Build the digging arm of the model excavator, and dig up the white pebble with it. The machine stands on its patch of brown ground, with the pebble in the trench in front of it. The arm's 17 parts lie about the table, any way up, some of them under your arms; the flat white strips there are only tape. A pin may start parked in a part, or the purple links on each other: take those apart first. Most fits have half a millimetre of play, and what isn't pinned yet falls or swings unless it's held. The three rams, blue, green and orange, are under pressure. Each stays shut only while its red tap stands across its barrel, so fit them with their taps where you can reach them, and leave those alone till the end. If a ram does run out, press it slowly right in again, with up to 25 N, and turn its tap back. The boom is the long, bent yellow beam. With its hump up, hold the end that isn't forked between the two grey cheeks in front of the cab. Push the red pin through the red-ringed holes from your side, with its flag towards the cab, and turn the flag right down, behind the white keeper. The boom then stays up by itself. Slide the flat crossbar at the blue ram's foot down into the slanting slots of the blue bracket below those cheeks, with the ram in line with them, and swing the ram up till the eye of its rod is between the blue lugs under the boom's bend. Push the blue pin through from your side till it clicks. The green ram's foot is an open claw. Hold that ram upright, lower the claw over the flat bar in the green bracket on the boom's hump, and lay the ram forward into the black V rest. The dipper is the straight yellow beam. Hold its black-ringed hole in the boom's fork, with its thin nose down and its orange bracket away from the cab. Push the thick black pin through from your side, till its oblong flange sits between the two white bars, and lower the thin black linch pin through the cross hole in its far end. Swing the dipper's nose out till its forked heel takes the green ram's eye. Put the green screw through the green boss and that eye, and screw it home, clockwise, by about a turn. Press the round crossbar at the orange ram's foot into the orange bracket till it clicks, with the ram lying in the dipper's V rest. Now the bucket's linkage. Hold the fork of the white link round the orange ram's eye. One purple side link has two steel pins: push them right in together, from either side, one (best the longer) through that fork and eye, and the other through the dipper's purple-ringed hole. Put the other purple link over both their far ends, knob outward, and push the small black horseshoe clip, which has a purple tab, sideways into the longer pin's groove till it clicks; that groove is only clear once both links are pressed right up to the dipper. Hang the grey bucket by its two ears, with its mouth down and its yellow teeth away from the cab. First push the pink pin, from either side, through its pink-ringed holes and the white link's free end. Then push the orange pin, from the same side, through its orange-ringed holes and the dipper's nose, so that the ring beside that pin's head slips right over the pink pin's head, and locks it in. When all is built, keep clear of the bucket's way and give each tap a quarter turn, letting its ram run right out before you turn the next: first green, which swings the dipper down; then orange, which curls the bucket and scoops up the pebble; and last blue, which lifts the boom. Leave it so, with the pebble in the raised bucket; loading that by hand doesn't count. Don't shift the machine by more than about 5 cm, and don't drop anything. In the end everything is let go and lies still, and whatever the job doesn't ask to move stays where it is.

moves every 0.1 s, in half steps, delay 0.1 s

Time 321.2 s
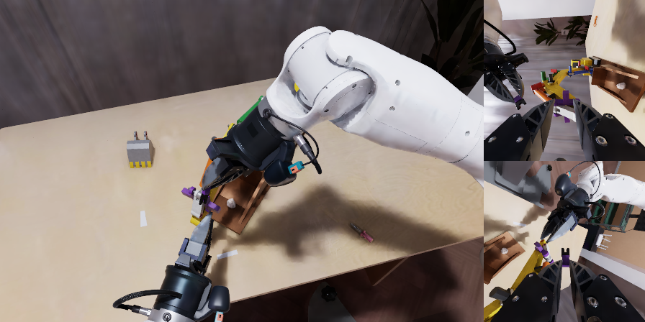C558 R481634320440577479437438453011e593603305 L482657315530495595502600504029e405622215

R474478506536488496490
R476480507536488494490
R474482506536488494490
R473486508536490494490
R476494507535490492490
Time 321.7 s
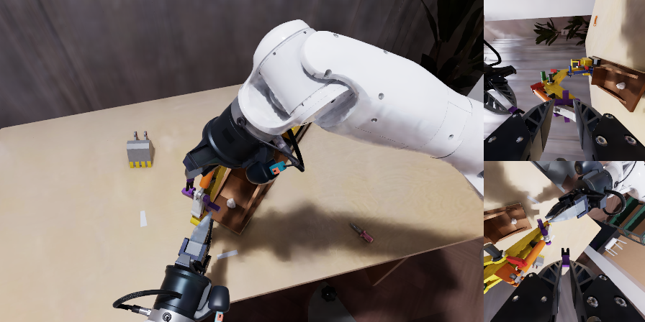C558 R475629323445584501440462429011e586599308 L482657315530495595502600504029e405622215

R475498509535490490490
R477508511536490488490e473472510
R479518511534492487490e475468509
R487530513526494486490
R492534508515494487490
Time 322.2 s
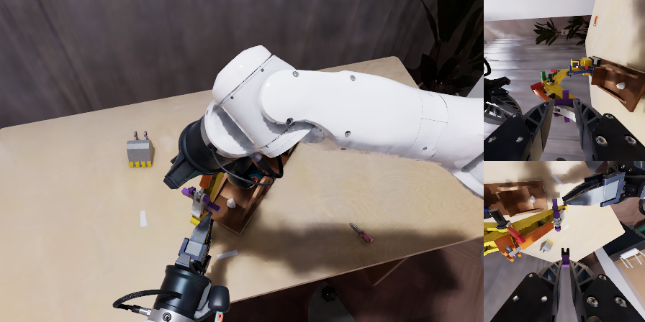C558 R469631326453585524444492417011e579595311 L482657315530495595502600504029e405622215

R497532512511498488490
R498524508508500494490e493476503
R502520500503498497490e501472502
R507514504
R506516501501500496490
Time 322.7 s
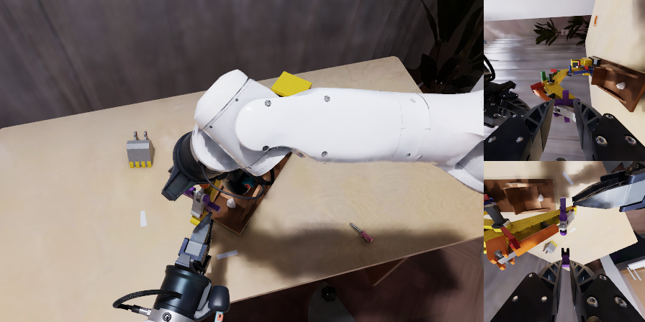C558 R469637328458586530446503416011e576591311 L482657315530495595502600504029e405622215

R506516499
R507518497e504482499
R505518497500500498490e504478499
R505510503
R502504500
